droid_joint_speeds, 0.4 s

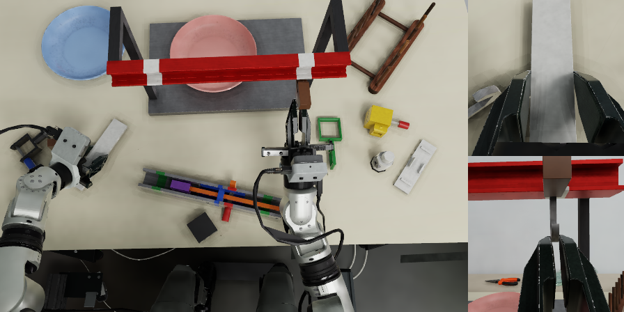R joints -27 -15 13 -3 13 -12 -18, 395 -116 236, 87 7 50, 8 -100 0, 6. L joints -48 67 -51 34 -59 17 -33, 373 269 21, 62 -35 -70, -49 -87 0, 34. Camera 136 -21 830, 28 1 -96, 2 -100 0

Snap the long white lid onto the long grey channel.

[-0.12, 0.02, -0.02, 0.19, 0.01, -0.06, 0.03, 1.00, 0.00, 0.00, 0.00, 0.00, 0.00, 0.00, 0.00, 1.00]
